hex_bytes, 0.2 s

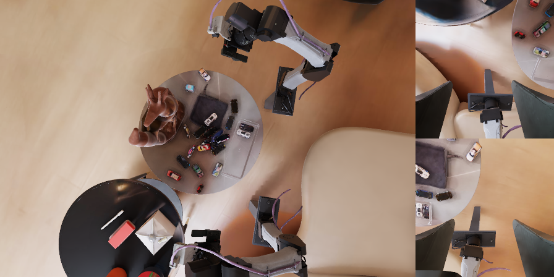R 93 978 376, -44 89 8, 17 -1 99, 87. L -22 975 -332, -46 89 6, 13 0 99, 87. Camera 1290, -1 100 4, 100 1 0

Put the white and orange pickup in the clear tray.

8047E68A67EB7C186E76A8008648627D381E836746
